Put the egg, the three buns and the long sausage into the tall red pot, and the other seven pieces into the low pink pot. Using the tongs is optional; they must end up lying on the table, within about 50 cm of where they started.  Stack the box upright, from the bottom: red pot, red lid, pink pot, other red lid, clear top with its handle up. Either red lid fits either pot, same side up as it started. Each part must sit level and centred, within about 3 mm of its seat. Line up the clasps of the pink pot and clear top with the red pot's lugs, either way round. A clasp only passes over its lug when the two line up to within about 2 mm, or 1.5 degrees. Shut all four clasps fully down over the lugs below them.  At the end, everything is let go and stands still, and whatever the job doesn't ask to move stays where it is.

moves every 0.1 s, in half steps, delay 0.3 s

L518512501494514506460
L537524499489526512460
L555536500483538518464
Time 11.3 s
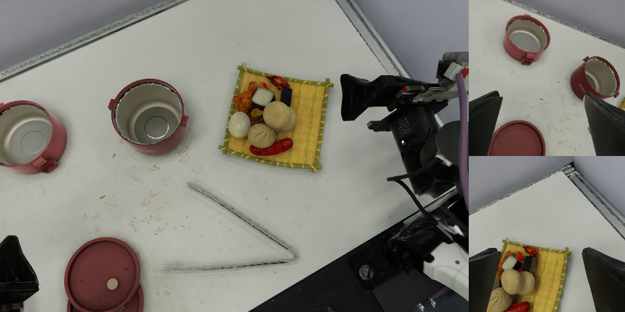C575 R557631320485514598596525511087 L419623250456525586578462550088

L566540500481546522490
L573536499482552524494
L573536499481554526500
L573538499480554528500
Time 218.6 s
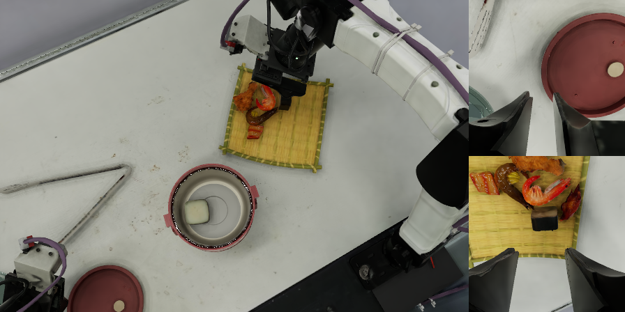C575 R528665334473596509519497598049 L422679234512590541596499473022

R500530504492496498500
R499528502490496497500
R500528500490496497500
R500528500490498497500
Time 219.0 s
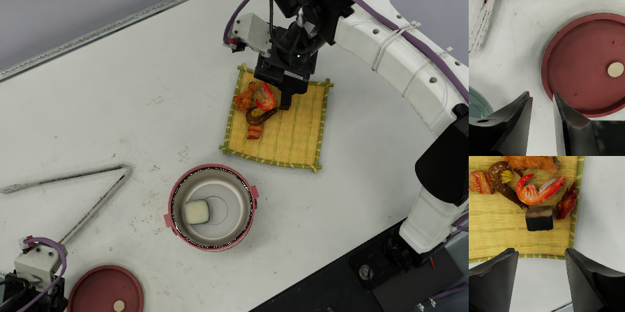C575 R529666335473596509520496598049 L422679234512590541596499473022

R500524500492498498500
R500510500
hold
R498492499
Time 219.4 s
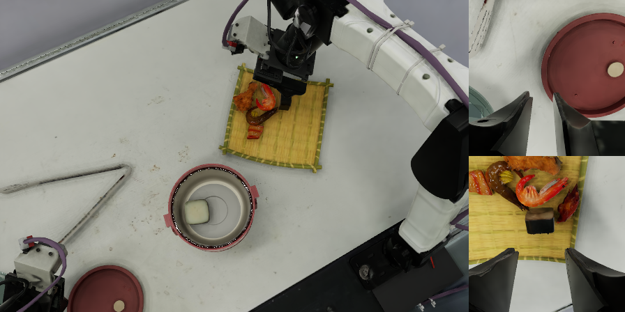C575 R529669336474596506519499598049 L422679234512590541596499473022

R498492499
R500494500
R501496498
hold
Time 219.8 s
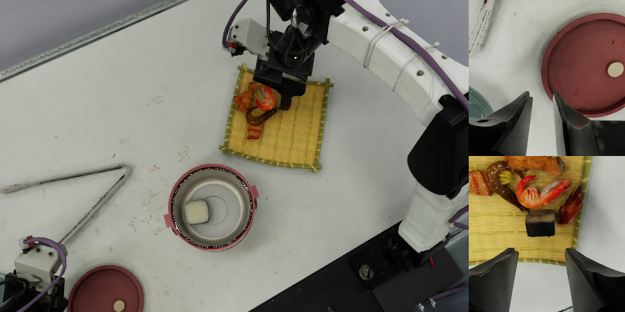C575 R529670336474596505518500598049 L422679234512590541596499473022

hold
R504522497500498500505
R505546496500494500505
R506568497500494500500
R506580497500494500500
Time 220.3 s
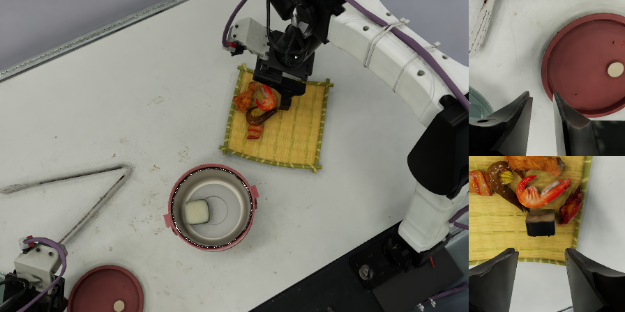C575 R529670336474596505518500598050 L422679234512590541596499473022

R501574503504496502500
R495570509505496503500
R495552509505498503500
R495536509
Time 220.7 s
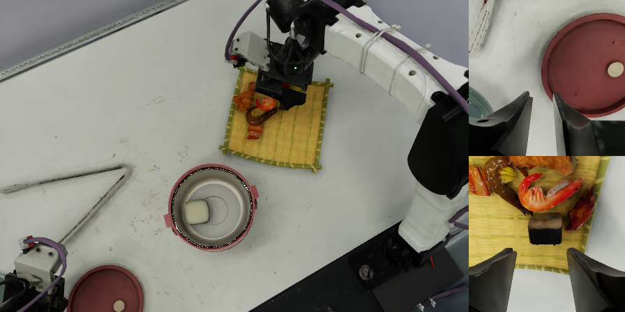C575 R530678334475597502516502599053 L422679234512590541596499473022

R497526505
R499522502
R502522496
R505522496
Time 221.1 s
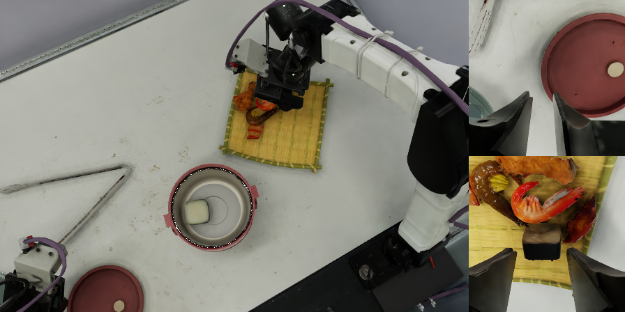C575 R530683335474596504515500599053 L422679234512590541596499473022

R505520496496500498494
R502514496498500499494
R500508500500500500488
R500502500500500500488
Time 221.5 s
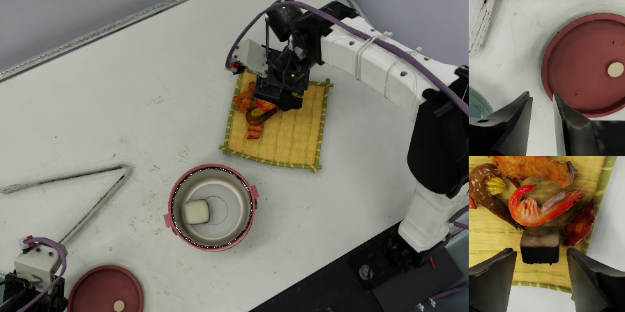C575 R530684335474596504515500599053 L422679234512590541596499473022

R500498500500500500488
R500496500500500500488
R500496500500500500488
R500496500500500500488
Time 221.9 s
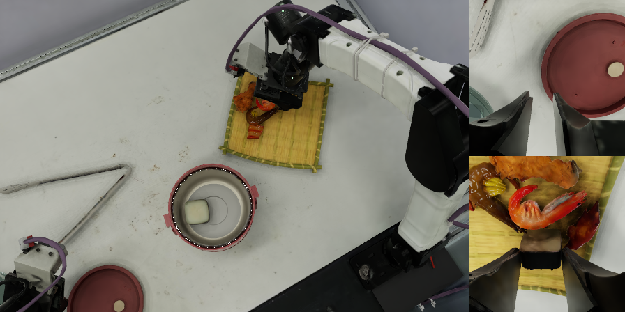C575 R530686335474596504515500599040 L422679234512590541596499473022

R500496500500500500488
R500496500500500500494
R500496500500500500494
R500464500500500500494
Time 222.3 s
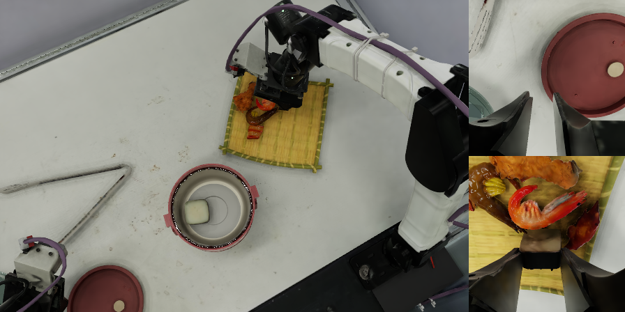C575 R530686335474596504515500599037 L422679234512590541596499473022

R500434500500500500504
R490392490503506504500
R482362479504514505500
R469358444507528508500
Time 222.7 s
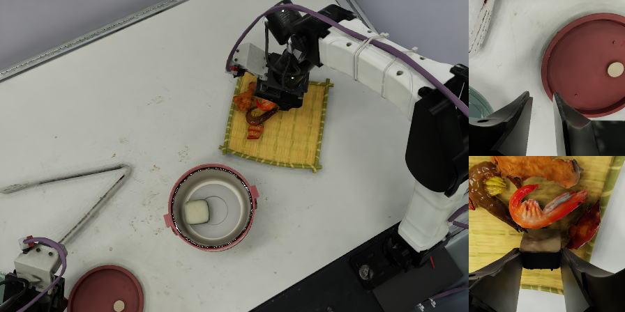C575 R530685334474597503515501599037 L422679234512590541596499473022

R456358417509540509500
R447366401512550511500
R445376400511556513500
R449388409511564513500
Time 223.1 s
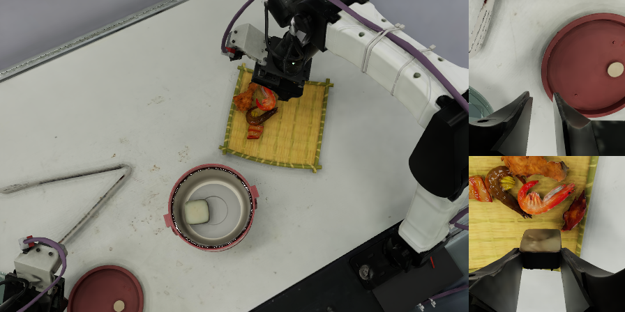C575 R527671333472596506521500598037 L422679234512590541596499473022

R453394415511568513500
R452392421514570512500
R452388421516570516500
R458402427516568516500
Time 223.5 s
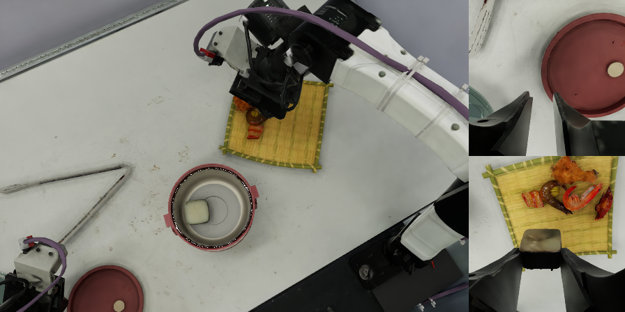C575 R517655317470594515539498592037 L422679234512590541596499473022

R465418431517568514500
R481438451514558512500
R480456453517558511500
R474472452517560511500
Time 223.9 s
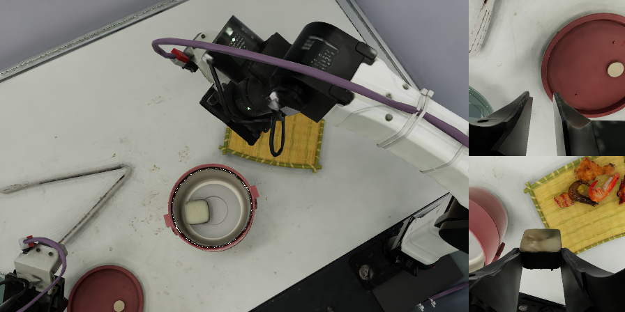C575 R506643303470592527560496580037 L422679234512590541596499473022

R478480465517552511500
R470484463517548511500
R473492474517546511500
R473496478516546509500
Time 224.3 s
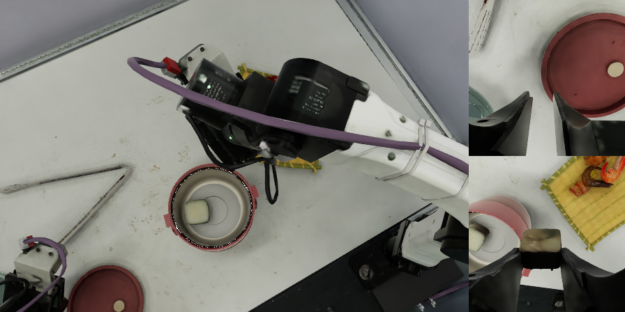C575 R502638293474590536576496565037 L422679234512590541596499473022

R477496480516540509500
R481492485516534509500
R487490495516530509500
R489488499516526509500
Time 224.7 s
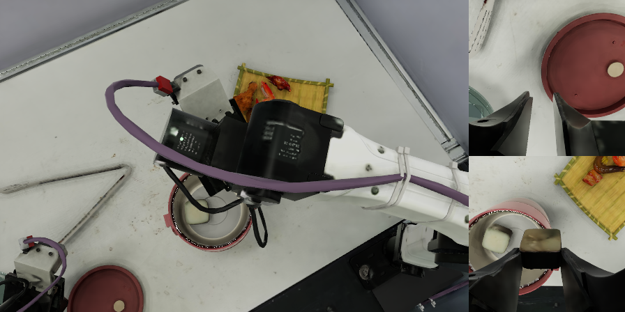C575 R497639285478588543586496551037 L422679234512590541596499473022

R489488499515524506500
R489490499515520506500
R489490499513520505500
R492492498513518505500
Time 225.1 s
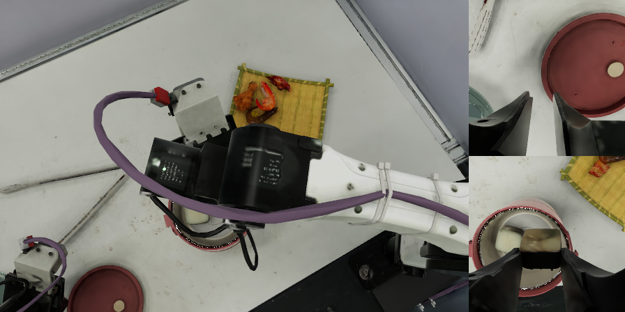C575 R495640282481587546591497542037 L422679234512590541596499473022

R494488503514516503500
R496488507514512503500
R499486511514510503500
R500486513514508503500
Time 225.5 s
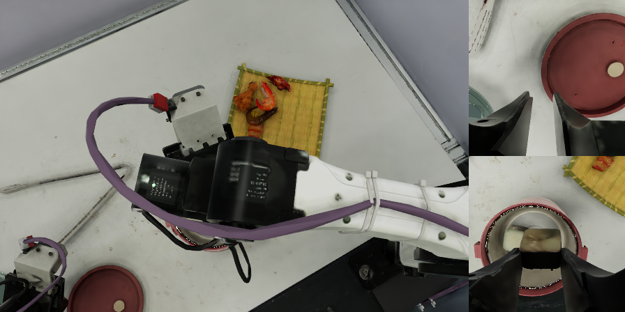C575 R493640280483586548593498537037 L422679234512590541596499473022

R500486512512506502500
R500486512512506502500
R500488512511504501500
R500490509509504500500
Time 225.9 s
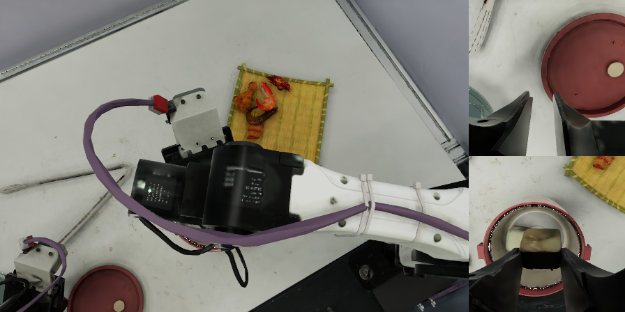C575 R492640279484586549594498534037 L422679234512590541596499473022

R501494507506502501500
R500498504
hold
hold
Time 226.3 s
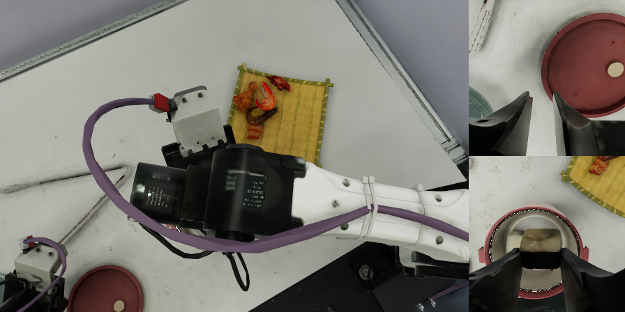C575 R492639280484583553595498532037 L422679234512590541596499473022

hold
hold
hold
hold
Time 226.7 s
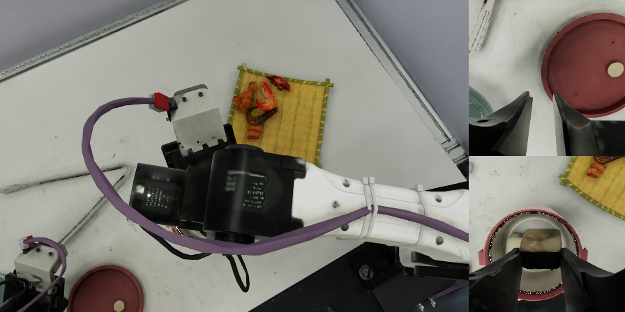C575 R492638281484582555595497532037 L422679234512590541596499473022

hold
hold
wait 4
R501522498491500491500
R501544498485502482500
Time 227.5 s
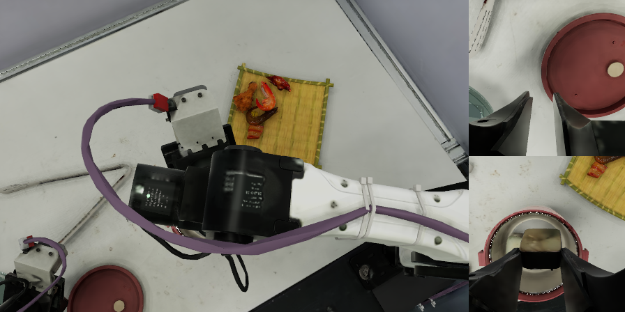C575 R492639281484582554595497532037 L422679234512590541596499473022

R498570499476502473500
R498590499469502465500
R501588498470502468500
R505576496473502474500
R507556490481500485500
R507546490487500491500
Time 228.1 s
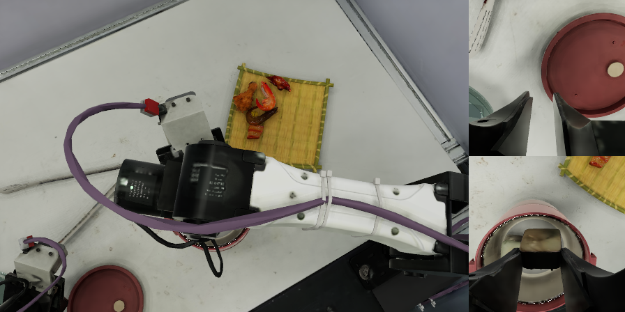C575 R491649281495588547594489531037 L422679234512590541596499473022

R508536493489500494500
R504520497492500498500
R498506499493500501514
R500500500496500500509
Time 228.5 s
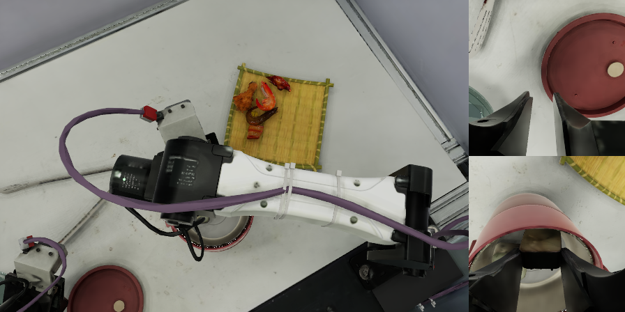C575 R492658281503591541593483532037 L422679234512590541596499473022

R503500499496502500507
hold
hold
hold
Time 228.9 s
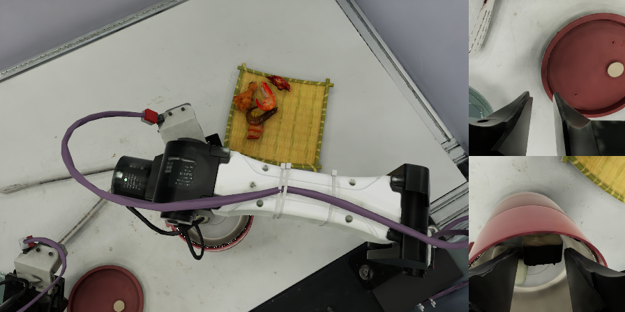C575 R492660280503592539593483533047 L422679234512590541596499473022

hold
R501468498509498509500
R500440500519498519500
R501408510528500531500
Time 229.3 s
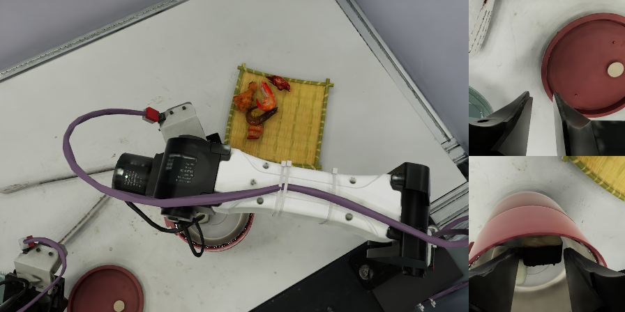C575 R492660281503592538593484532047 L422679234512590541596499473022

R505380523537504541500
R511398551528516536500
R517434578518528526500
R518474587506534515500
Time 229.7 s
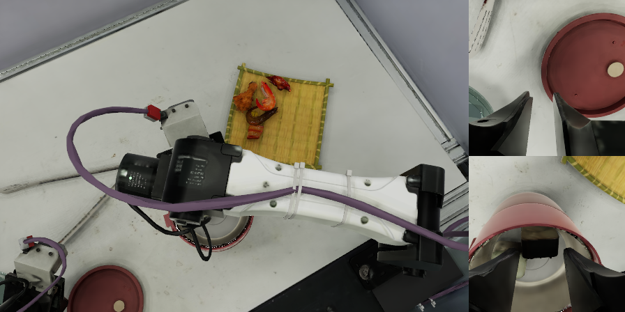C575 R492655281497591542594488532047 L422679234512590541596499473022

R518498601500540509500
R516500595496540511500
R510504583494536511500
R511524576490534506500
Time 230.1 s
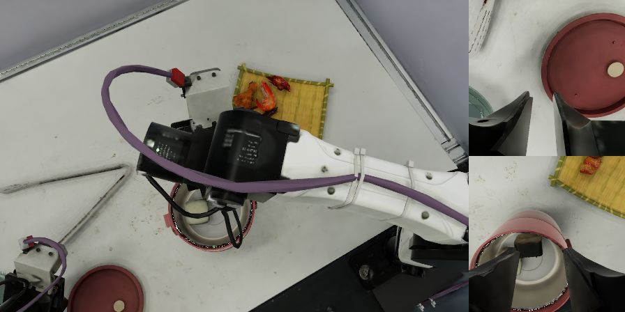C575 R496645290491587548598498521047 L422679234512590541596499473022

R509538571485532503500
R510550569482532499500
R505540546487522500500
R505540546488522500510
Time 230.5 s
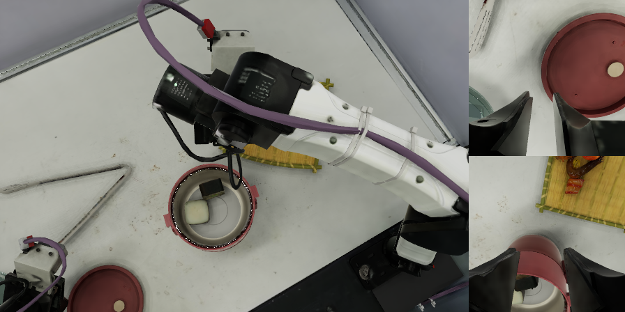C575 R500646304497588547600502502047 L422679234512590541596499473022

R506540547487522502510
R509548559487528502508
R509546555488524500500
R510550558488526500500
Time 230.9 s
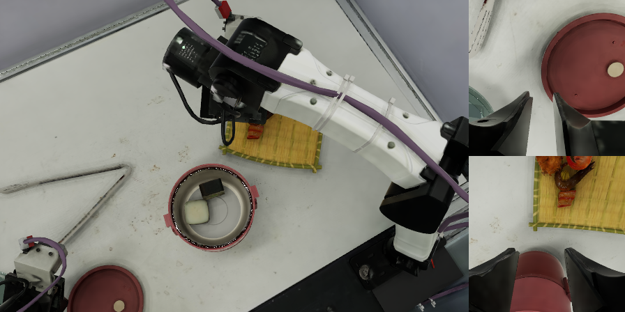C575 R502652314504592540599500489052 L422679234512590541596499473022

R505544550489524503500
R502540551491524504500
R505540546491522504500
R503532536494518503500
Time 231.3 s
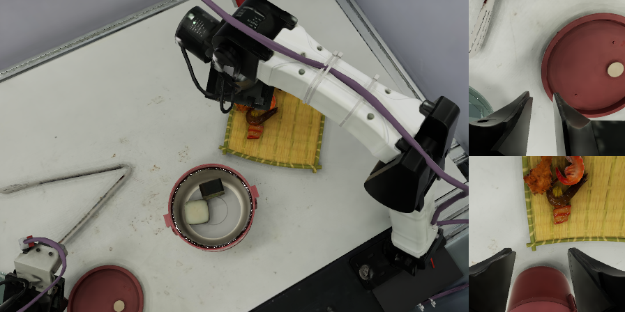C575 R506660323510594533597498477056 L422679234512590541596499473022

R502526526495516502500
R497520523496512503500
R495518522498512504500
R501518519497510501500
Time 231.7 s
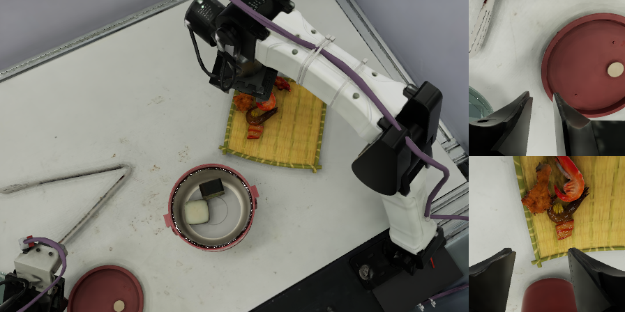C575 R508666330513595527594497467056 L422679234512590541596499473022

R502518517497510501500
R499516518497510501500
R498516517497510501500
R498516517497510501500
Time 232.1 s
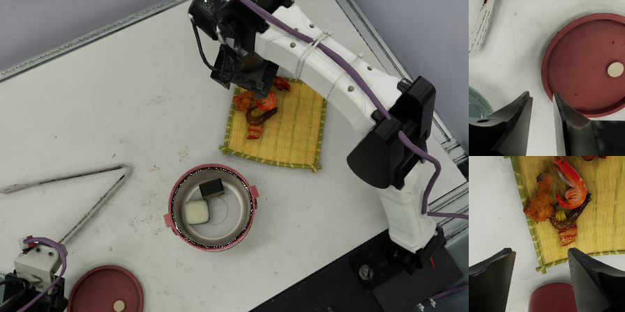C575 R508668333513596525593497463056 L422679234512590541596499473022

R500514509497508501500
R500510504498506499500
R499506502
R497506501
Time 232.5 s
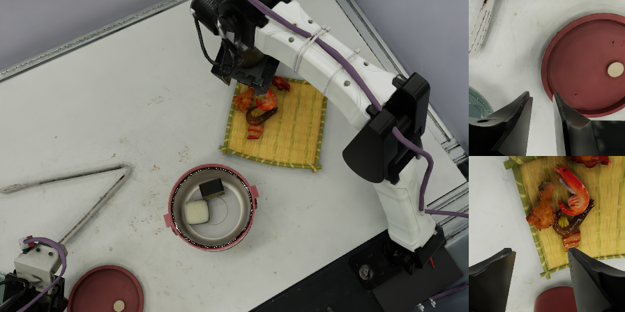C575 R508669335513596524592498461056 L422679234512590541596499473022

R497506501
R497506501
R498506499
R498504499
hold
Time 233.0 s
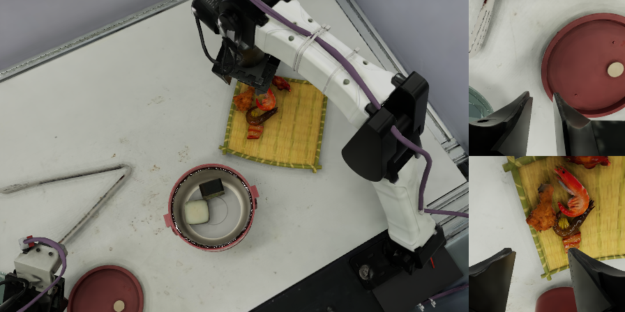C575 R508670336513596524591498459056 L422679234512590541596499473022

hold
hold
hold
R503526504500502500500
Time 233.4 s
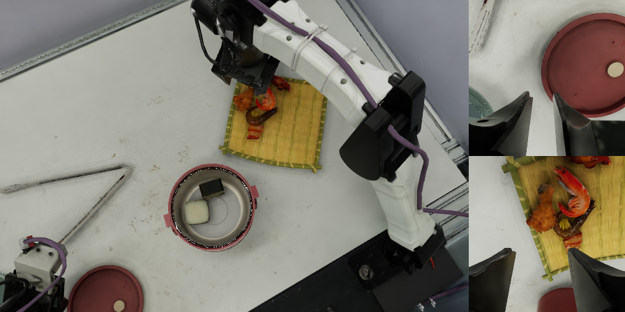C575 R508670336514596523591497458056 L422679234512590541596499473022

R504552505
R504576505500504500500
R502582508502506501500
R494566515506506506500
R492556519509504509500
R493538517507502508500
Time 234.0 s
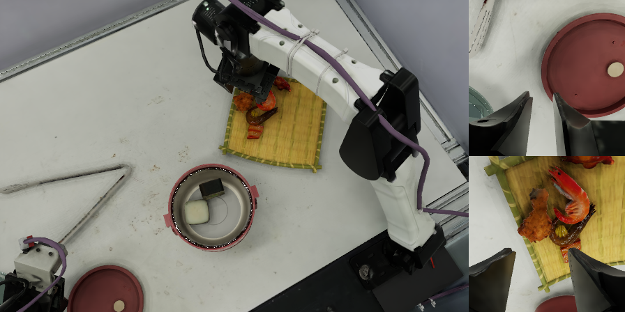C575 R509679334517597520590492458056 L422679234512590541596499473022

R495522513506502506500
R495502513508502507500
R498500508504500505500
R502500505
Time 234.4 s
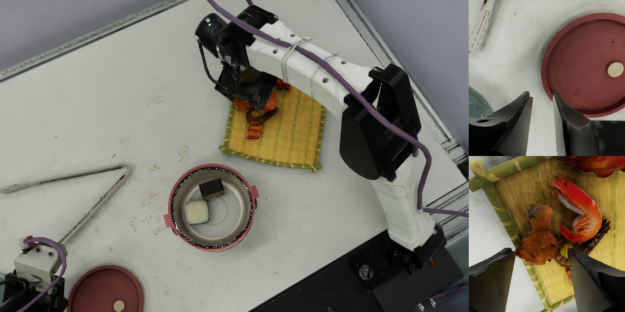C575 R509688335517597520590494456056 L422679234512590541596499473022

R503498504
R504498502502500501494
R502496501502500501494
R502492501502500501488
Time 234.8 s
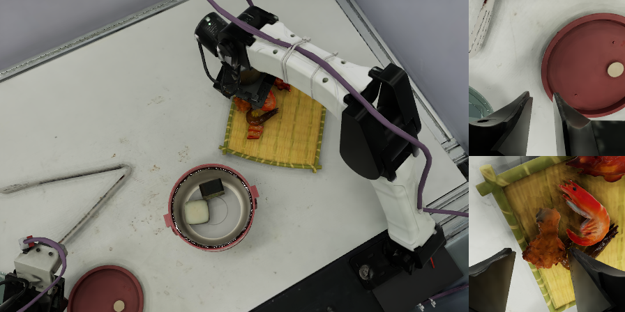C575 R508689336515596522590496456056 L422679234512590541596499473022

R499490502504500502488
R499488502504500502488
R499488502502500501488
R499488502502500501494
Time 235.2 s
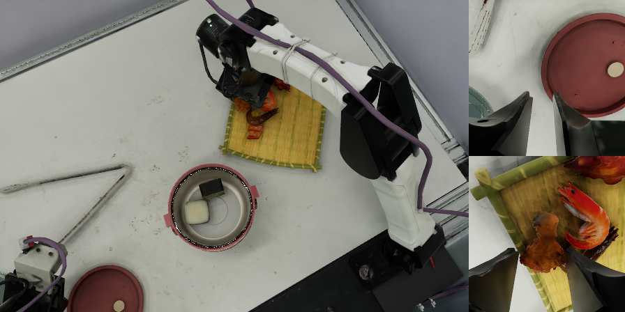C575 R509690336515596521589496456048 L422679234512590541596499473022

R499490502502500501494
R499458502502500501494
R499428502502500501504
R497388496504498505500
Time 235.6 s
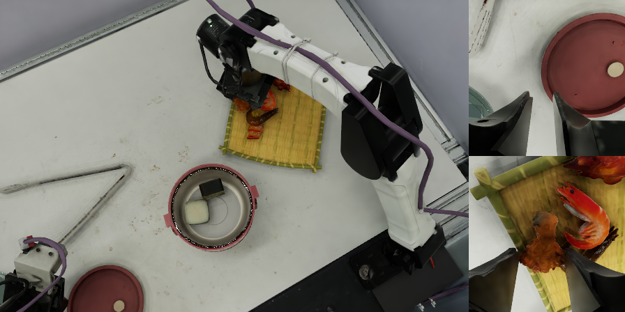C575 R509690336515596522589496456046 L422679234512590541596499473022

R498360492507498508500
R501350469509494512500
R500350454514490517500
R499356443515488522500
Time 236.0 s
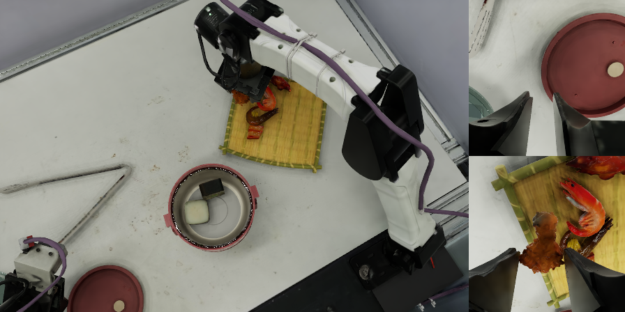C575 R508680337513596524590499455046 L422679234512590541596499473022

R491362438518486526500
R485378431516484525500
R481390430513482523500
R476426423503480515500
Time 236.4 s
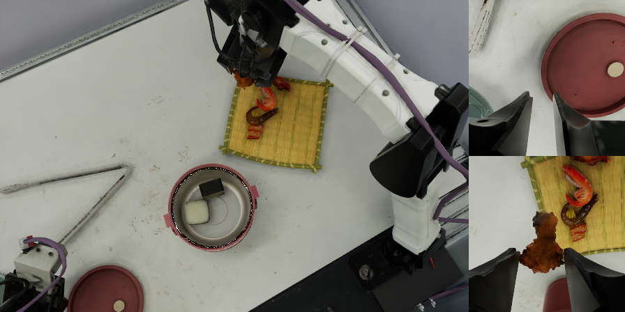C575 R508654334501594535589515458046 L422679234512590541596499473022

R474452418497476510500
R471468416493476505500
R469480410491474504500
R470490404489474503500
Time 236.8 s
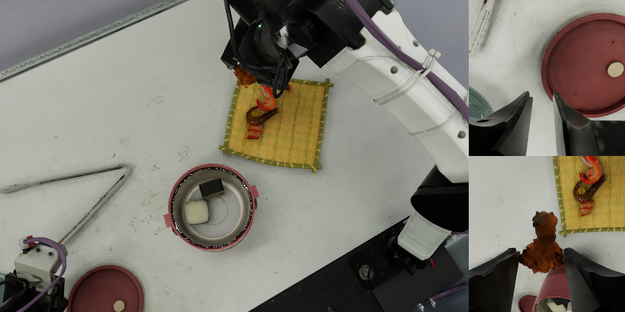C575 R507635324487589544589530466046 L422679234512590541596499473022

R470496400486474504500
R479506425488480500500
R479516425487480500500
R477520421487480502500
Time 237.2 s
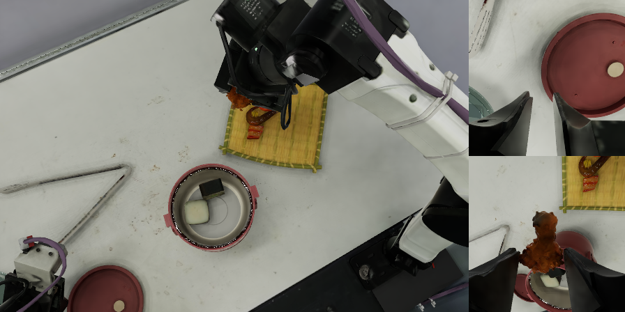C575 R504630311480589540592531476046 L422679234512590541596499473022

R473522403487476502500
R471514423490480506500
R467508427490482506500
R464516428489484503500
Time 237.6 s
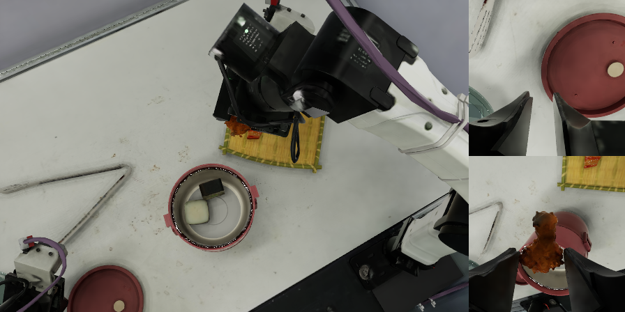C575 R504630300477591535594530484046 L422679234512590541596499473022

R463526414488480498500
R467526427488484498500
R471532432488486493500
R478540440488488489500
